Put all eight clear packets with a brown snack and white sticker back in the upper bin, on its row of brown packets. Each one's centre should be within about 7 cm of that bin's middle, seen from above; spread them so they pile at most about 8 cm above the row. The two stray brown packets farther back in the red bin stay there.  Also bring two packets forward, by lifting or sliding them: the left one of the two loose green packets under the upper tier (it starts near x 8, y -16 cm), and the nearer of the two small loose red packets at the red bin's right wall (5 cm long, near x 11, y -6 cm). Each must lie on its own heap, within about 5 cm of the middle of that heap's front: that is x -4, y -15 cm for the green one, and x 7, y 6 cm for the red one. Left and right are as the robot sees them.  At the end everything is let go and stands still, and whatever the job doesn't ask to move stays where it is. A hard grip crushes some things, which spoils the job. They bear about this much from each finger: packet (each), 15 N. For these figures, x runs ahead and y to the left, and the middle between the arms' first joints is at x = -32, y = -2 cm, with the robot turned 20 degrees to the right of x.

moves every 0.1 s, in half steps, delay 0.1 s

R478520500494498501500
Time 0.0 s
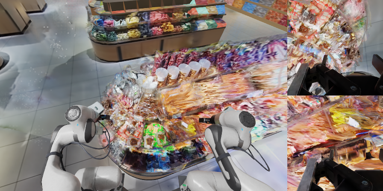C550 R608696356500589545400496507088e589650209 L427696363503589545400503501088e438650215

R454540501490494501500
R436554501486492503500
R418560502482492504500
R410562503483494506500
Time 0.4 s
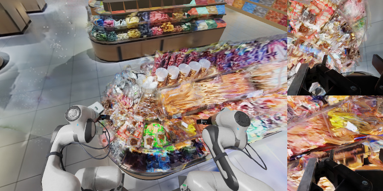C550 R604701356499591541400496504088e590649210 L427696363503589545400503501088e438650215

R412560505483494506500
R412560505483494506500
R412562507483494508500
R414560509483494508500
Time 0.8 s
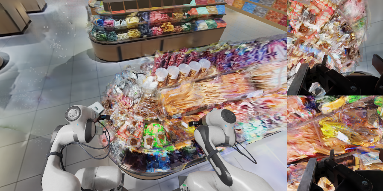C550 R593711355496594532400495500088e593645214 L427696363503589545400503501088e438650215

R414560509485494508500
R412562509484496506500
R414560509484496506500
R412562507483496506500
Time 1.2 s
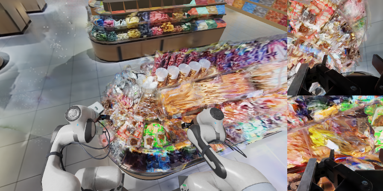C550 R582719355493597524400493497088e595640221 L427696363503589545400503501088e438650215

R410564507483494506500
R412560509483494506500
R410560509483496506500
R411558511483496506500
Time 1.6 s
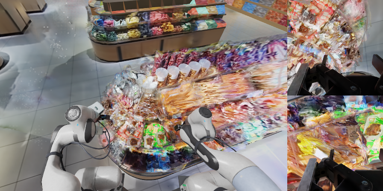C550 R572729355490598515401491493088e596634231 L427696363503589545400503501088e438650215

R411556511483496506500
R411558513483496506500
R409560513483496506500
R411558513483496506500
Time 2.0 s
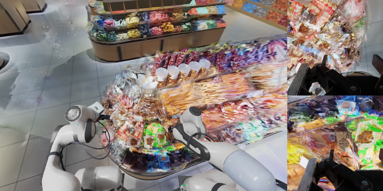C550 R561738354488599506401489490088e596628243 L427696363503589545400503501088e438650215

R413564511483496506500
R415568511484496506500
R425564510486498503500
R434570507490498503500
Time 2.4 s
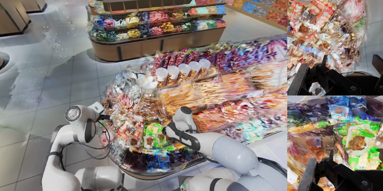C550 R551748355487599498402486487088e593625257 L427696363503589545400503501088e438650215

R444570506492500503500
R452566505494500505500
R462548504
R468538503
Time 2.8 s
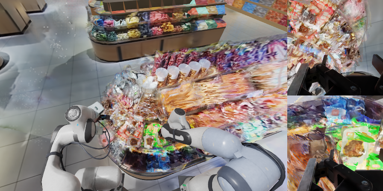C550 R546758354487599494402486487088e589624269 L427696363503589545400503501088e438650215

R472530505
R474528503
R476526502
R478524502
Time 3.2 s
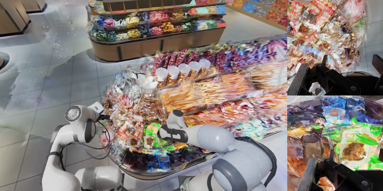C550 R544763355486599493402486487088e587624275 L427696363503589545400503501088e438650215

R478522500
R480522500
R480522500
R480518500
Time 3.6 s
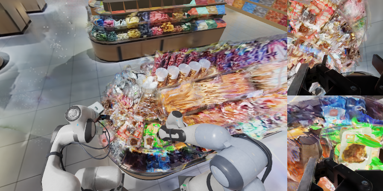C550 R543766355486599493402485487088e585624278 L427696363503589545400503501088e438650215

R482512500
R482508500
R484502500
R484502500
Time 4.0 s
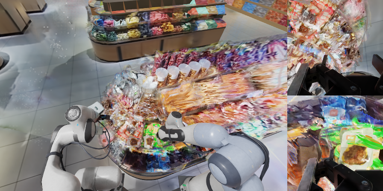C550 R543768355486599493402485487088e585624279 L427696363503589545400503501088e438650215

R486500499
R490502501
R496502500
hold
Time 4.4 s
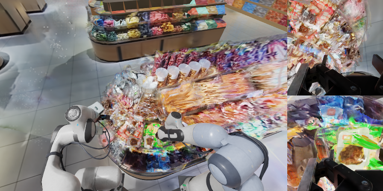C550 R541768354485599493402484487088e584624280 L427696363503589545400503501088e438650215

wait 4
R500504502
R498510504
R498512504
R496516502502502500500
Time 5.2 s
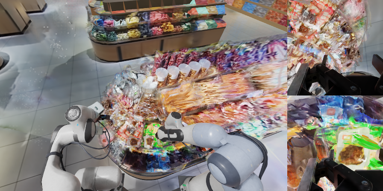C550 R541769355485599493402484487088e584625280 L427696363503589545400503501088e438650215

R494518503
R494516501
R494516499
R494516499
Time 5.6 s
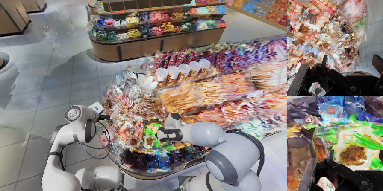C550 R540771355485599494402484488088e583625283 L427696363503589545400503501088e438650215

R494514501
R494514501
R492516501
R494514499
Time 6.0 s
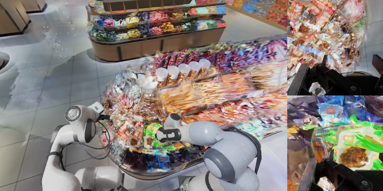C550 R540773355485599494402484488088e582626285 L427696363503589545400503501088e438650215

R494516499
R494518499
R494514499
R494510499
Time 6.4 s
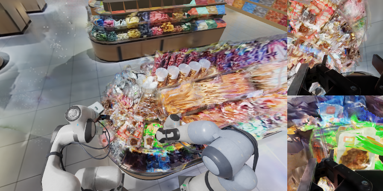C550 R540776355485599494402484488088e581626287 L427696363503589545400503501088e438650215

R494504501
R494500501
R496498500
R494502499502500500491
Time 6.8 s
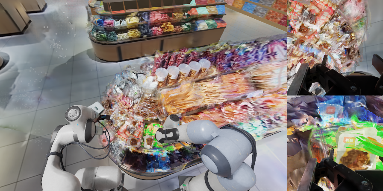C550 R540777355485599494402484488088e581626288 L427696363503589545400503501088e438650215

R490506497502500500491
R491512495500500500492
R495516494
R499518494
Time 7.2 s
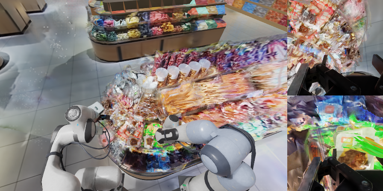C550 R538777355485599495402484487079e580627289 L427696363503589545400503501088e438650215

R500518496
R500512498
R500508498
hold
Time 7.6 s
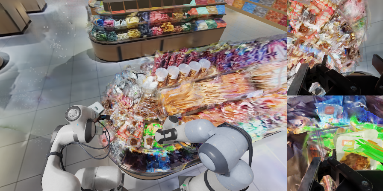C550 R538779355485599494402484488079e579627291 L427696363503589545400503501088e438650215

hold
hold
hold
R498500500500500500490
R500498500500500500490
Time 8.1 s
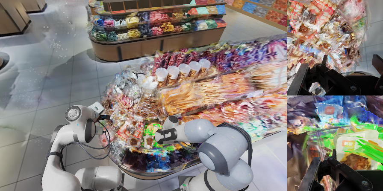C550 R538780354485599494402484488079e579627291 L427696363503589545400503501088e438650215

R500498500502490502490
R500500500502480504500
R500500500505474506500
R500500500505470506500
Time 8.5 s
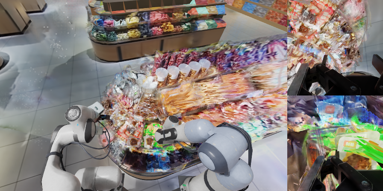C550 R538780355484599494403483482069e579627291 L427696363503589545400503501088e438650215

R500500500504470504500
R502500500504468504500
R502500500502478504500
R502500500502488502500
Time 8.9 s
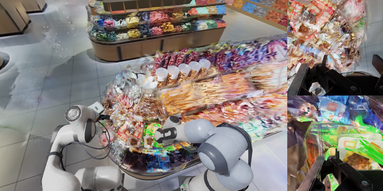C550 R538780354482598494408481467069e579627291 L427696363503589545400503501088e438650215

R504500502
R504500502
R506500501
R506500501
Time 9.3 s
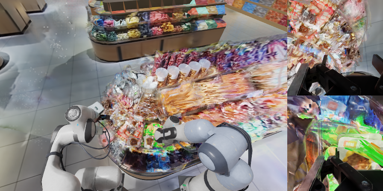C550 R537780354482598494409481463069e579627291 L427696363503589545400503501088e438650215

R506500501
R506500501
R506500501
R504500500
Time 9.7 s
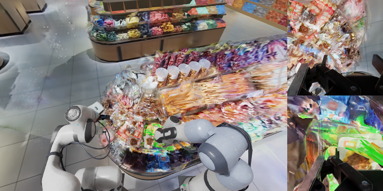C550 R538780354482598494409481463069e579627291 L427696363503589545400503501088e438650215

hold
hold
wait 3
R502500498500500500505
R502500498500500500505
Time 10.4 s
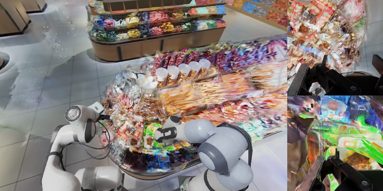C550 R538780355482598494409481463069e579627291 L427696363503589545400503501088e438650215

R502500498500500500505
hold
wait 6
R500498500500500500494
R500498500500500500494
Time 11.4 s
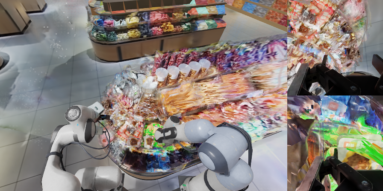C550 R538780354482598494409481463074e579627291 L427696363503589545400503501088e438650215

R500498500500500500495
hold
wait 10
R500498500500500500505
R500498500500500500505
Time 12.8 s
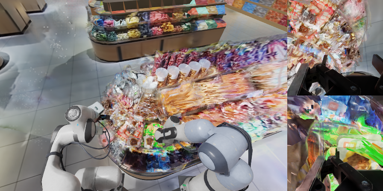C550 R538780354482598494409481463069e579627291 L427696363503589545400503501088e438650215

R500498500500500500505
hold
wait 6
R500500500500500500494
R500500500500500500494
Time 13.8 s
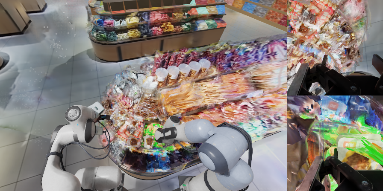C550 R538780354482598494409481463074e579627291 L427696363503589545400503501088e438650215

R500500500500500500494
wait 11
R505482485
R509464471
R508428461
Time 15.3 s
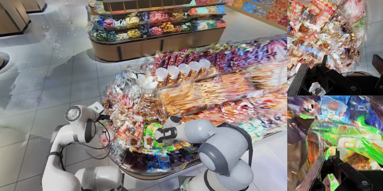C550 R538779354482598494409481463068e580627289 L427696363503589545400503501088e438650215

R506396459
R505410469
R506436479
R507470487
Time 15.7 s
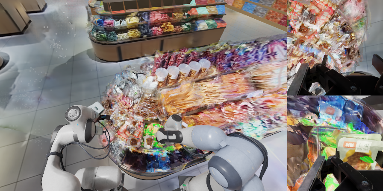C550 R538768350481598493410480463068e584624278 L427696363503589545400503501088e438650215

R507494491
R504504498
hold
R498502504
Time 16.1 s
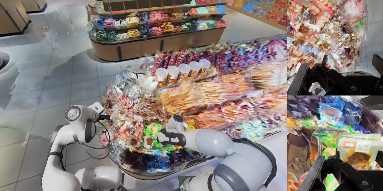C550 R539766348481598494409480463068e586624272 L427696363503589545400503501088e438650215

R496500504
R496500504
R496500504
R496500504
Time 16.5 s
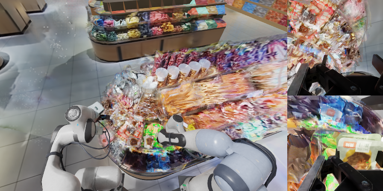C550 R539766348482598494409481463068e586624272 L427696363503589545400503501088e438650215

R499500506
R499500506
R499500506
R498500504
R500502504
hold
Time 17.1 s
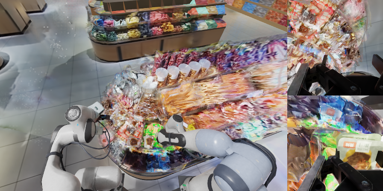C550 R539766348482598494409481463068e586624272 L427696363503589545400503501088e438650215

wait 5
R496462484504504498500
R495418466508508497500
R495378448514512495500
R499346434518514496500
